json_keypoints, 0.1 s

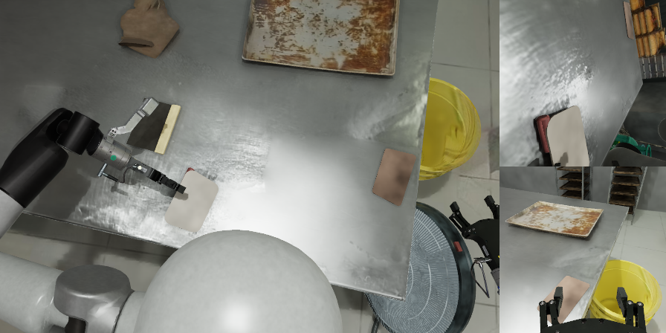R 361 -434 205, 88 38 -28, 40 -92 1, 69. L 280 231 75, -13 -79 -60, -25 -55 79, 65. Camera 119 -2 1009, 26 6 -96, 23 -97 0
{"right": {"points": [255.1, -479.5, 238.3, 343.4, -393.1, 204.5, 378.9, -475.1, 205.5]}, "left": {"points": [295.6, 325.6, 146.6, 269.0, 207.0, 108.8, 290.2, 254.1, 41.4]}}

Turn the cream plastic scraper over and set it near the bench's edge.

{"left": {"points": [293.0, 336.5, 138.8, 256.0, 219.6, 105.0, 271.8, 265.2, 35.6]}}
